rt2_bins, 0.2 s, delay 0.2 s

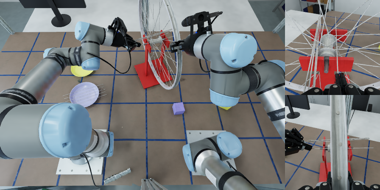R 358 -116 491, 72 26 -64, 35 -94 0, 24. L 497 51 349, 30 -78 -56, -93 -36 0, 4. Camera -114 24 942, 46 0 -89, 0 -100 0

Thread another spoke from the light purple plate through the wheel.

0 128 128 128 128 128 128 254 128 128 138 128 128 128 200
